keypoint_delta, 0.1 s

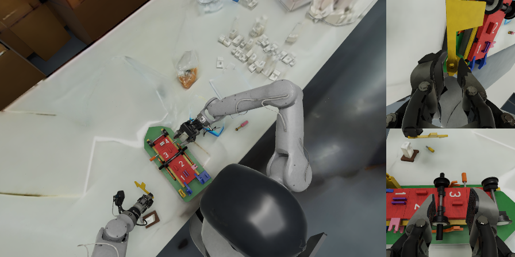R -74 978 239, -76 28 -58, -61 -1 79, 41. L -207 1035 -18, 36 76 54, 40 -65 65, 12. Camera 1186, 0 95 30, 100 0 0

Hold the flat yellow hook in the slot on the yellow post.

R491510483501481491495483498 L523503542526466510534465525
